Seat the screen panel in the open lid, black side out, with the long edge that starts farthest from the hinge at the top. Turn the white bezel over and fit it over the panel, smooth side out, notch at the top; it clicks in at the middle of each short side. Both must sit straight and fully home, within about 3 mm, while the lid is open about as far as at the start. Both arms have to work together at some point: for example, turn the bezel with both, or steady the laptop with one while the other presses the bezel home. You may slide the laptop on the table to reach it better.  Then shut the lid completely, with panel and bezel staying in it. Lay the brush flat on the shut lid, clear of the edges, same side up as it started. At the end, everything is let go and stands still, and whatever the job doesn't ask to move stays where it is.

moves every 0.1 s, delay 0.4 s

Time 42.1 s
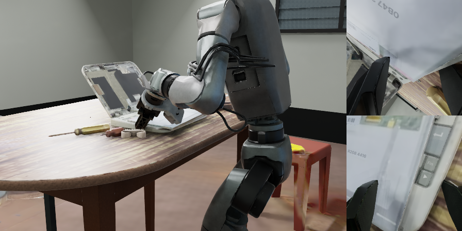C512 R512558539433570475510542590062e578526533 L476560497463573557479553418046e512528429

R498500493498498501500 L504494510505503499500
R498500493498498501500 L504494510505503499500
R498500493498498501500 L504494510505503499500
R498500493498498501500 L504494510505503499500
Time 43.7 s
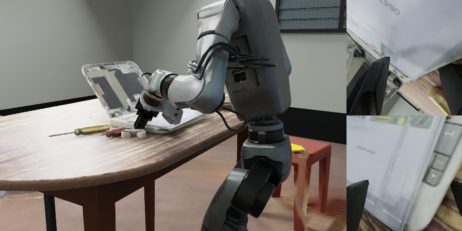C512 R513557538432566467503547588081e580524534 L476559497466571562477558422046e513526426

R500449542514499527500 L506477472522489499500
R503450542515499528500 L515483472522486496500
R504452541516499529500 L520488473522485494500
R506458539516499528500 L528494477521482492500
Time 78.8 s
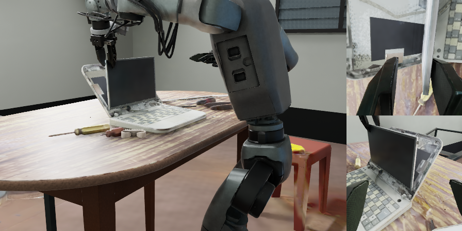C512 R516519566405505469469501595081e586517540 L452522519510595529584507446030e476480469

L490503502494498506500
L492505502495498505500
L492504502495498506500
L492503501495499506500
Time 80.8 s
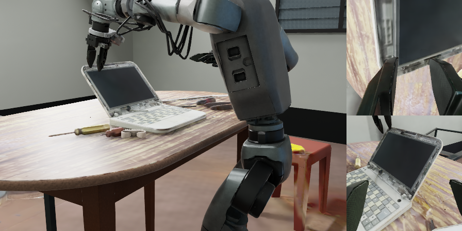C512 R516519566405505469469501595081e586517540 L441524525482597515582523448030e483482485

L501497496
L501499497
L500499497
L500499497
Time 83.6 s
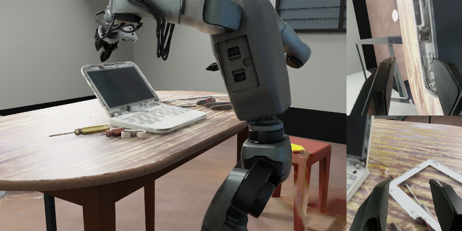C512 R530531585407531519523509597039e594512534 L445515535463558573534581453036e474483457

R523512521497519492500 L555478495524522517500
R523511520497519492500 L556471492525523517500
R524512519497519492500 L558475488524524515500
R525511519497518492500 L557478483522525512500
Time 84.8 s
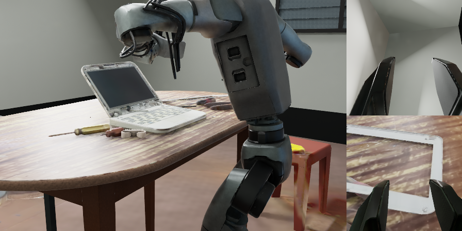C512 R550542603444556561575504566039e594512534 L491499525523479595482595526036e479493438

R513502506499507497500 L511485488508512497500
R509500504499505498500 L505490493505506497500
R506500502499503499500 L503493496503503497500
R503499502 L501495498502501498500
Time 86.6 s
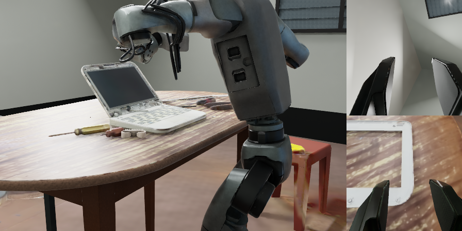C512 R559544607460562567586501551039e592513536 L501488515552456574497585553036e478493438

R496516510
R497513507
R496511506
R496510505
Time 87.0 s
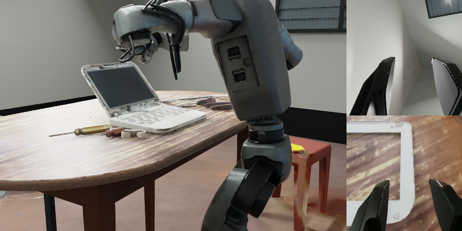C512 R556550612460562567587501550039e589514540 L501488515551456574497585553036e478493438

R496510505
R495510504
R496510504
R496509503
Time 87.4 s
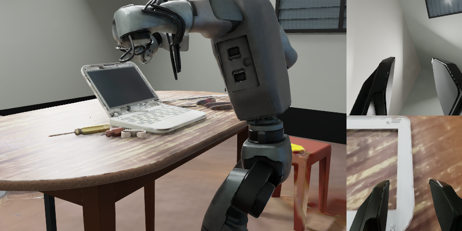C512 R556554615461563567587501549039e586515542 L501488515551456574497585553036e478493438

R496510501
R496506500
R496504499
R497502499
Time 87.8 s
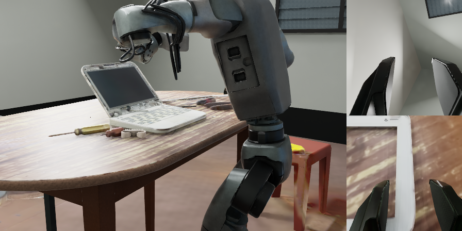C512 R555557617462563567587500549039e584516543 L501488515551456574497585553036e478493438

R496501499
R496501499
R496501499
R497501499
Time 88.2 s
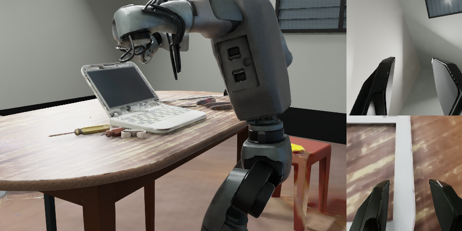C512 R555559617462563567587500549039e583516544 L501488515551456574497585553036e478493438

R498501499
hold
hold
R499500499500500500461
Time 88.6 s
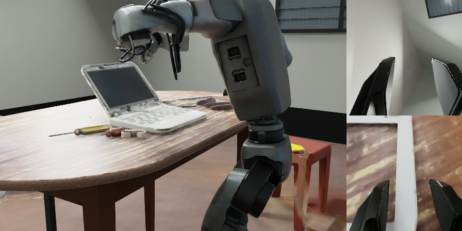C512 R554559617461563567587500550039e583517544 L501488515551456574497585553036e478493438

R498500499500500500461
R498500499500500500476
R499500499500500500482
R499491500500500500482
R499482500500500500482
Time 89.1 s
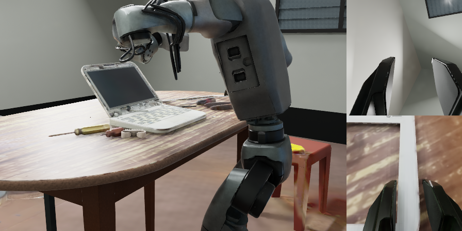C512 R554559617461563567586500550022e582517544 L501488515551456574497585553036e478493438

R498475497498498502490
R494472495497497505490
R486477486493492511490
R478482477489487516490
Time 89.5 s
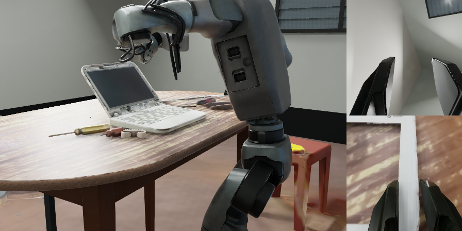C512 R553559616461564567586499551019e583516544 L501488515551456574497585553036e478493438

R473483470487484519490
R470483466485483520490
R468481462485482520490
R467480459484481520490
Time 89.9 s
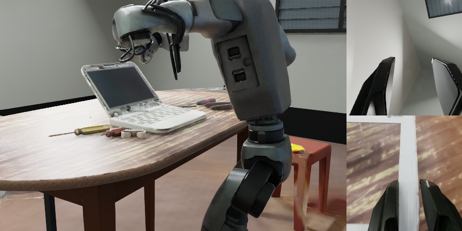C512 R551552613454565560583508555019e586514544 L501488515551456574497585553036e478493438

R465479456484481520490
R464479454484481519490
R462479450484481519490
R460479447483481519490
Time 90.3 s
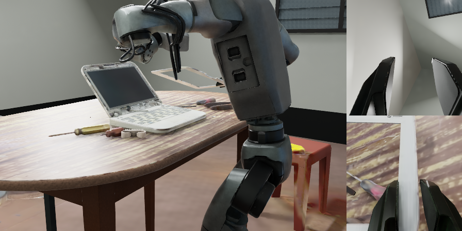C512 R541547601430561537566536567019e588512544 L501488515551456574497585553036e478493438

R459478446483481518490
R460478445483480518490
R464479449484482516490
R468481454485484515490
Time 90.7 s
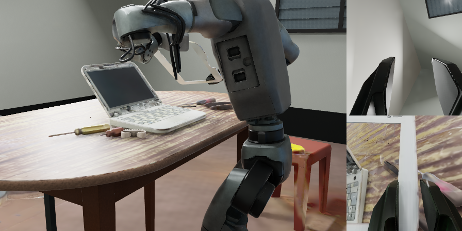C512 R528541585413548509540560569020e587512544 L501488515551456574497585553036e478493438

R477485465488487511490
R484489473491490508490
R491492485494494505490
R495494492496497504490
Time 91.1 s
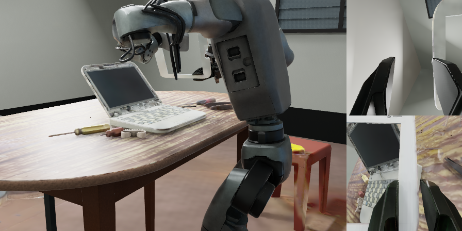C512 R514535568406529483512577563020e584515544 L501488515551456574497585553036e478493438

R498495497498499502490
R499496498
R499496499
R499496499
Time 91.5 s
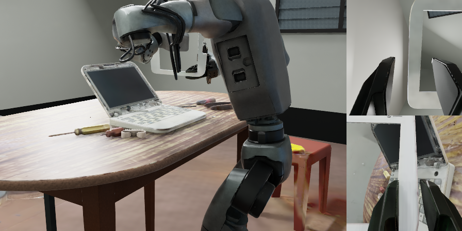C512 R509532561406520471500582557020e581518544 L501488515551456574497585553036e478493438

R499497499
R500498500
hold
hold
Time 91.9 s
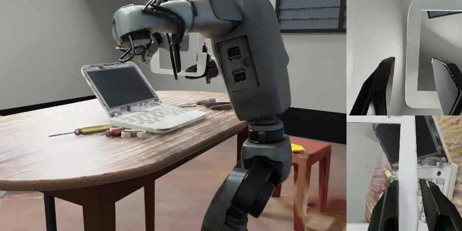C512 R509532560406519470499583556020e580518544 L501488515551456574497585553036e478493438

hold
L500495508
L499489517500500499500
L497485521
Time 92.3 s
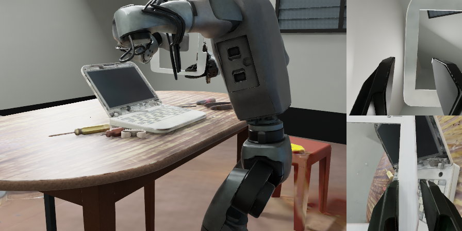C512 R509531560406518470499583555020e580518544 L501488515551456574497585553036e478493439

L495486521
L496488518
L498489516501499500500
L500489514
L501489514
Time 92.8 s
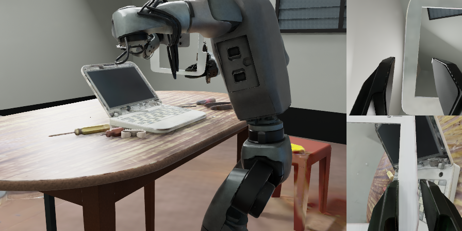C512 R509531560406518470499583555020e580518544 L502485520552456573499585552036e477494443

L502489512
L503490511
L501493507
L500495504
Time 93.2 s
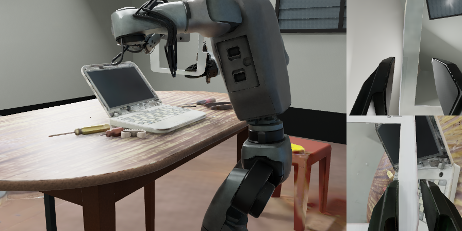C512 R509531560406518470498583555020e580518544 L503482526552455573500585552036e475494448

L499496501
L499496501
L500496501
L500496501
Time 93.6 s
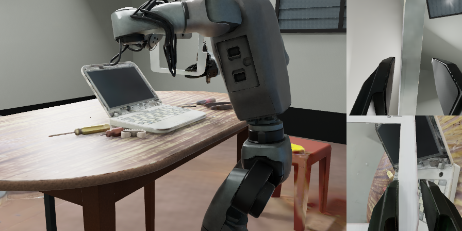C512 R509531560406518470499583555020e580518544 L504480529552456573499585552036e475493450

L499498500
hold
hold
hold
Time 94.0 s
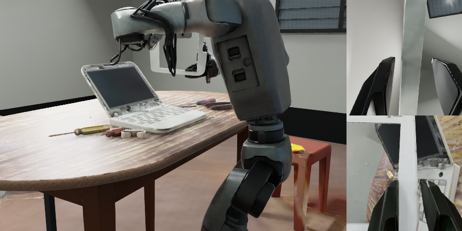C512 R509531560406518470499583555020e580518544 L504479529551455573499585553036e475493450

L500499500501500500464
L500500500500500500464
L500500500500500500478
L500500500500500500484
L500500500500500500484
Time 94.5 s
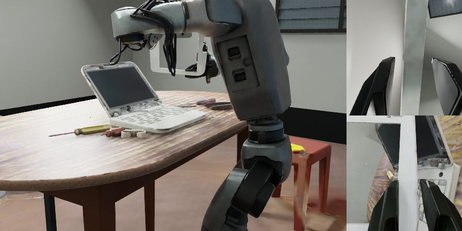C512 R509531560406518470499583555020e580518544 L504479529551455573499585553029e475493451

L500501500500500500484
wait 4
R500500500500500501540
R500500500500500500540
R500501500500500500540
R500502500500500499536
R500502500500500499521
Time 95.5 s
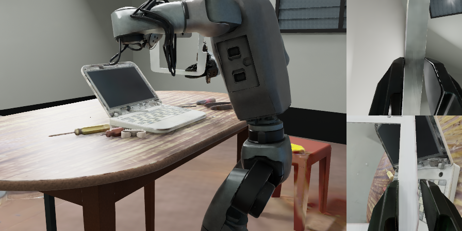C512 R509531560406518470498583555023e580518544 L504479529551455573499585553018e475493451

R500501500500500499510
hold
hold
hold
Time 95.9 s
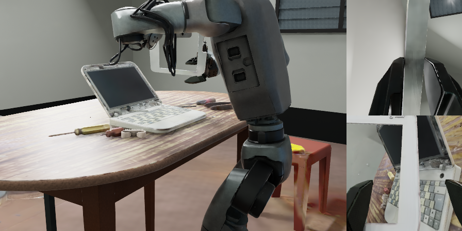C512 R509531560406517470498583556080e580518544 L504479529551455573499585553018e475493451

L498504493499500499490
L495509485499499498490
L489508483497499491490
L487504486495499485490
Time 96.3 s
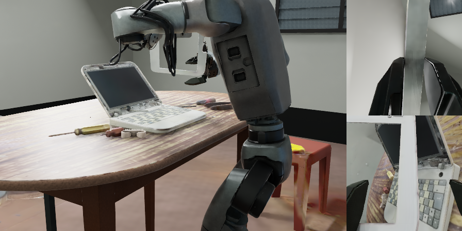C512 R509531560406518470498583555081e580518544 L504479529551455573499585553018e475493450

L480500488493498478490
L474500487492496473490
L471502486492495470490
L471503485492495469490
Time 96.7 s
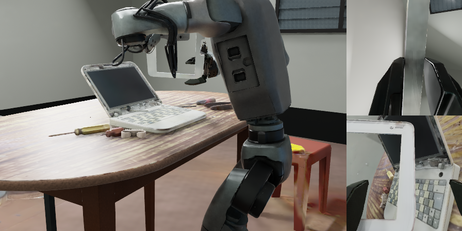C512 R509531560406518470498583555081e580518544 L501481525547454575502586552018e476494446

L470505486492494470490
L469507486493493470490e511501480
L469511487493493470490e511502482
L470509487494492471490
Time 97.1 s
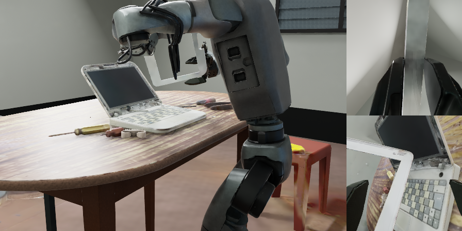C512 R509531560406518470498583555081e580518544 L491482521528450582524586545018e478494439

R501498501504500503500 L470509488495491472490
R502496502509499505500 L470514489495490471490
R504493505518498508500 L470520491495489470490
R505492507523497510500 L470523491494488471490
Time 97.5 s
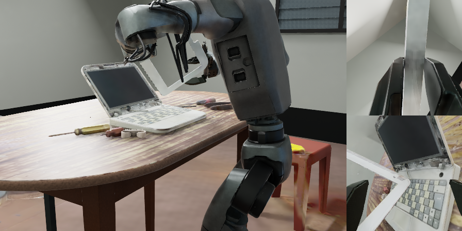C512 R509531560406518470498583555081e581518544 L479486516499454589551576540018e482493432

R506490508528496512500 L471526493494487471490
R506489508529496513500 L472529494495487471490
R506489508530496513500 L474533496496486471490
R506489507530496513500 L475535497496486472490
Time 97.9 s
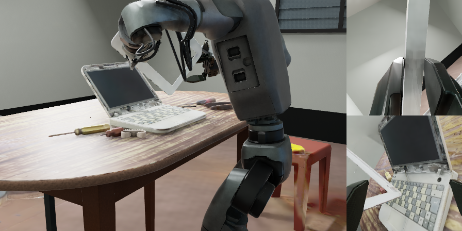C512 R509529561406515471492576565081e582517544 L470489513476462589566561544018e483492430

R507489508530496513500 L478538499496485472490
R507490509529496513500 L479540500496484472490e495518510
R507492508526497511500 L482542502497484473490e495522514
R506494507523498509500 L482539503497484475490
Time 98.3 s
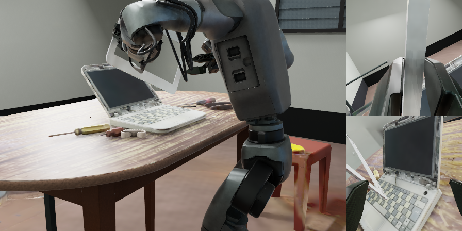C512 R511525564405510470479549585081e583517542 L460498512452478585575541553018e483493430

R505496505517499506500 L482538504497483477490
R503497504513499505500 L484543504496483476490
R502499502507499503500 L487539504496484479490
R502501501504500501500e504495502 L488535503496486482490
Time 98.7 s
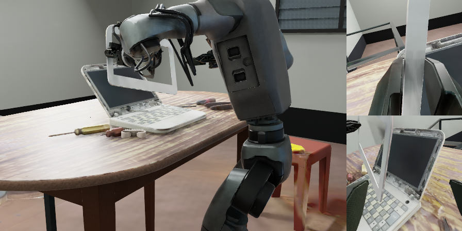C512 R513521567405506468469516594081e583518542 L453513513434502575574518565018e482499434

R501503500e506493502 L491525502497489487490
R500502499 L493517501498492491490
L495506501500496496490e502507504
L497500501e502505501
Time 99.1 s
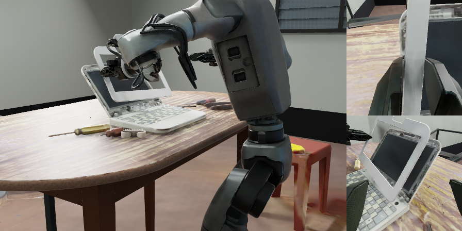C512 R514519568406504468468501595081e582519542 L449527515424525560563503578018e480506442

R501502499 L498496501
L499494502
L499495502
L499495502
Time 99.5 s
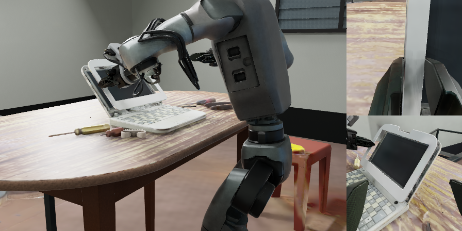C512 R514519568406505468468500595081e583517542 L447535515422536552555499583018e480509446

L500496501
L500497501
L500498500
hold
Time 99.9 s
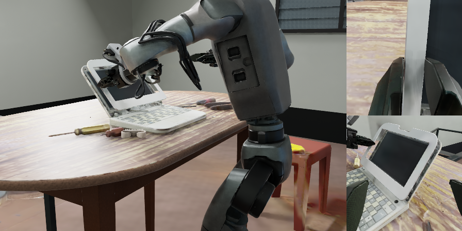C512 R514520568405505468468500595081e583517542 L447534515422536552555499583018e480509446

hold
hold
hold
hold
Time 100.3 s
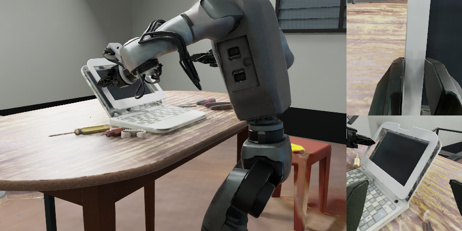C512 R514520568405505468468501595081e584517542 L447534515422535552555499583018e480509446

L498502501
L497504501
L495505501
L496506502
L497507502
L497507502500501500490
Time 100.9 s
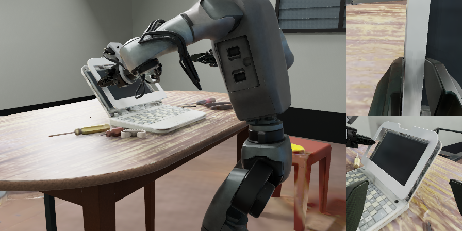C512 R514520568406505468468500595081e584517542 L446533515422535553556499583018e480509446

L497507502
L498507502
L498507502
L498507502
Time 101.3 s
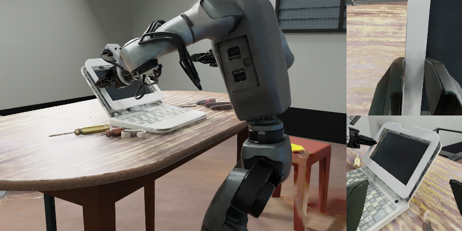C512 R514520568406505468468500595081e584517542 L445534516422534553556498583018e480510446

L498507502
L498506502
L498503502
L498501501
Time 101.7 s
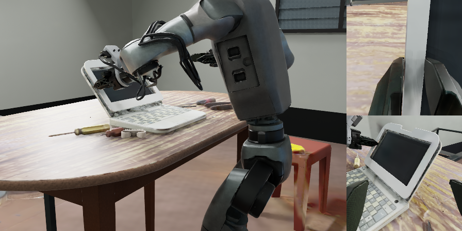C512 R514520568406505468468500595081e584517542 L444535516422533553556498583018e480510447

hold
hold
R500508493501498496460 L500501501500500500514
R500516485503497493460 L500501501500500500512
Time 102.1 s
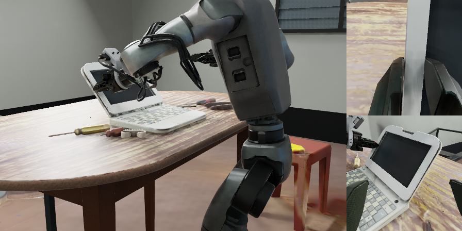C512 R514520568406505468468500595081e584517542 L443537517423534554556498582018e480511447

R500530472506496487460 L500501500500500500510
R500539463508495483460
R500546456510493480464 L502500500
R500548454510492479481 L503498499
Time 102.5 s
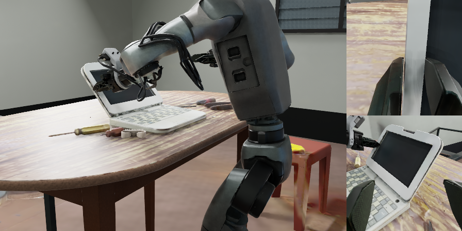C512 R514521566406507467467501594058e584517542 L443537517423534554556498583024e480511447

R500547456509493480500 L505496498
R501543459509494481500 L505495497
R501535467507495484500 L504496497
R501529473505496487500 L504496497
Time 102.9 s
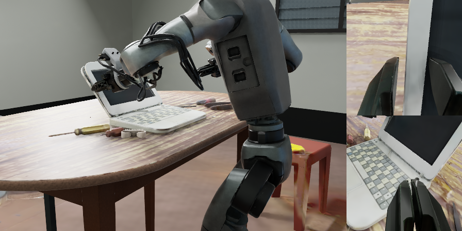C512 R515534554412529463461500592001e589516538 L443537517423534554556498583029e480511447

R501523481504497491500 L504497497
R502520486503498493500 L504496496
R501517490502498495500 L502498497
R500517492501499496500 L501499498
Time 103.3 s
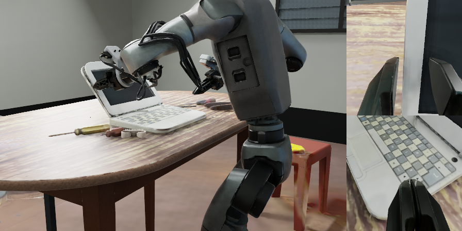C512 R515547541423549460454500589000e590515536 L444535517423533554557498582029e480510447

R500517495
R501517497
R500515498
R499513498
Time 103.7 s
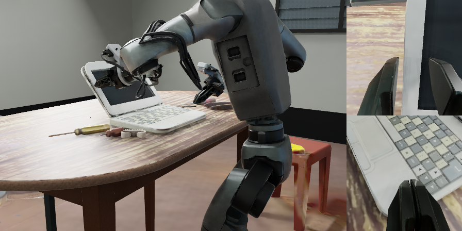C512 R515553537428556460452501588000e590516535 L445534516423533554557499582029e480510446

R499512499
R500511499
R501508499
R502507498
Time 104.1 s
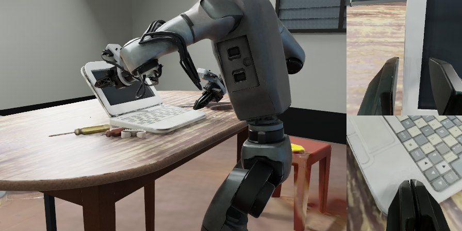C512 R515558536429558460452501588000e589517535 L446534516423533554557498582029e480509446

R503507499
R503507499500500497500
R503507499500500497500
R503507499500501497500
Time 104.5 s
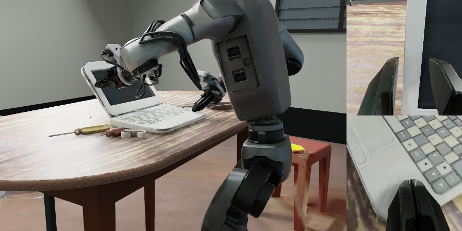C512 R514559536427556460451500587000e588518535 L446534516423534554557498582029e480509446

R503507499500501497500
R503507499500501497500
R503506499
R503506499
R503505499
